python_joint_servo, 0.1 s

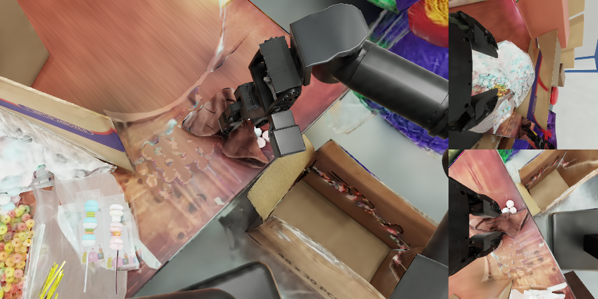R joints -69 -63 77 -96 27 -51 66, 405 -259 61, 3 12 -99, 7 99 12, 36. L joints 25 28 73 -151 8 76 -86, 273 439 269, 75 -33 -58, -40 -92 0, 82. Camera 147 -47 863, 26 -19 -95, -35 -93 9
right.servo_j([-1.201, -1.097, 1.335, -1.675, 0.474, -0.897, 1.146])
right.gripper.move(0.036)
left.servo_j([0.439, 0.492, 1.271, -2.630, 0.144, 1.319, -1.508])
left.gripper.move(0.082)

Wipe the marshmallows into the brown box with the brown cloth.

right.servo_j([-1.152, -1.196, 1.326, -1.753, 0.410, -0.679, 1.164])
right.gripper.move(0.033)
